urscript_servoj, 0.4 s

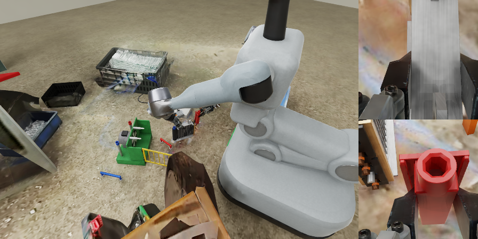R joints -23 29 -83 92 54 20 12, 326 -187 107, 53 53 -66, 71 -70 0, 26. L joints -2 -74 88 -55 -28 -17 50, 373 -28 108, -36 -44 -82, -77 64 0, 29. Camera -36 773 1090, 34 -62 -71, -88 -48 0
servoj([-0.4053, 0.5102, -1.4509, 1.6080, 0.9341, 0.3544, 0.2062]) # right
rq_move(190) # right
servoj([-0.0430, -1.2998, 1.5433, -0.9679, -0.4860, -0.2905, 0.8786]) # left
rq_move(182) # left

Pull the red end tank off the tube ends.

servoj([-0.3897, 0.5347, -1.4300, 1.5826, 0.9726, 0.3481, 0.1993]) # right
rq_move(255) # right
rq_move(255) # left
